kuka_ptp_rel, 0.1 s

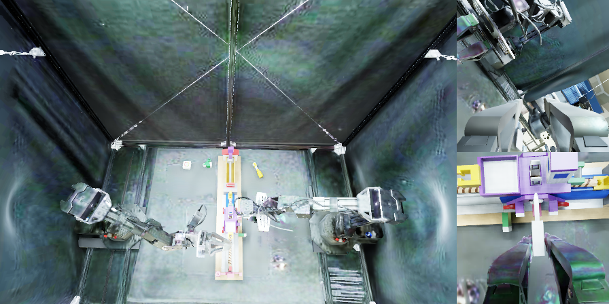R joints -8 -11 36 9 34 -13, 31 -95 147, -2 47 -88, 100 1 -2, 11. L joints -21 -3 43 -31 -46 -36, -96 -2 255, 1 -100 1, -50 0 86, 26. Camera -208 17 1216, 45 -1 -89, 2 -100 2

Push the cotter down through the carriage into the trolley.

R: PTP_REL {A1 -0.02, A2 0.06, A3 -0.06, A4 -0.01, A5 -0.01, A6 0.03}
R: GRIP(0.0)
L: GRIP(27.1)
